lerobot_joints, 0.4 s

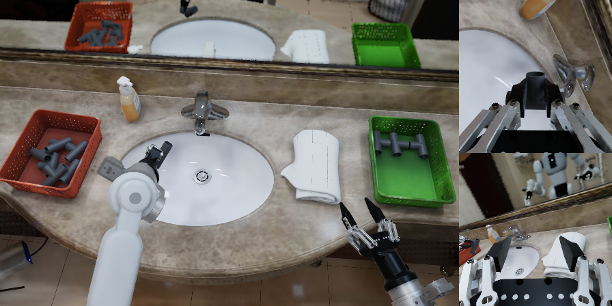R joints -86 70 46 111 40 -6 -31, 475 -258 217, 91 41 3, 40 -85 -34, 75. L joints 47 -82 -24 -103 -74 19 -63, 630 237 137, 79 14 -59, 58 -48 66, 23. Camera 63 -14 1001, 55 5 -83, 8 -100 0
{"right_j1.pos": -85.6, "right_j2.pos": 70.5, "right_j3.pos": 46.0, "right_j4.pos": 110.7, "right_j5.pos": 40.2, "right_j6.pos": -6.3, "right_j7.pos": -30.7, "right_grip.pos": 73, "left_j1.pos": 46.7, "left_j2.pos": -82.4, "left_j3.pos": -24.3, "left_j4.pos": -102.7, "left_j5.pos": -73.6, "left_j6.pos": 18.5, "left_j7.pos": -62.7, "left_grip.pos": 22}

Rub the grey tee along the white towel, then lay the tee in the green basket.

{"right_j1.pos": -70.7, "right_j2.pos": 65.3, "right_j3.pos": 38.5, "right_j4.pos": 90.4, "right_j5.pos": 49.4, "right_j6.pos": -10.4, "right_j7.pos": -48.1, "right_grip.pos": 50, "left_j1.pos": 48.8, "left_j2.pos": -81.7, "left_j3.pos": -23.1, "left_j4.pos": -104.1, "left_j5.pos": -95.1, "left_j6.pos": 22.2, "left_j7.pos": -57.3, "left_grip.pos": 0}
